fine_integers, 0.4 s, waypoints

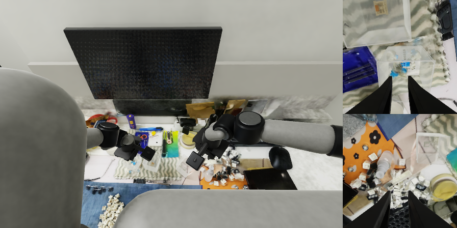R 364 -60 169, 1 0 -100, 63 78 0, 21. L 411 233 64, 2 -1 -100, -92 38 -2, 19. Base. Camera 63 62 715, 68 1 -74, 1 -100 0
36404,-5976,16942,10418,29564,-23,2112,41137,23287,6444,-17396,26057,-250,1904,0,0,0

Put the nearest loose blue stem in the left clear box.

36422,-5987,16939,10376,29611,-36,2120,40350,23137,10873,-17327,26284,234,1902,-18,24,-6
